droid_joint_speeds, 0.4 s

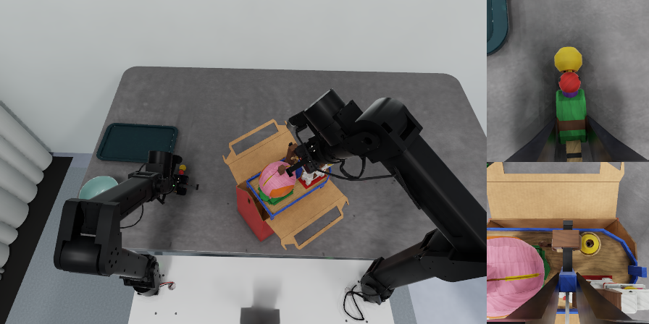R joints 48 86 111 -88 8 11, 229 -91 311, 39 25 -89, 57 -82 1, 12. L joints -5 81 34 -13 3 5, 308 266 18, 49 -9 -87, -17 -99 0, 23. Camera -137 34 872, 53 2 -85, 3 -100 -1

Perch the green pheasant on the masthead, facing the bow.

[-0.05, 0.25, 0.21, -0.03, -0.03, -0.02, 1.00, -0.01, -0.09, 0.07, -0.16, -0.02, 0.00, 0.87]
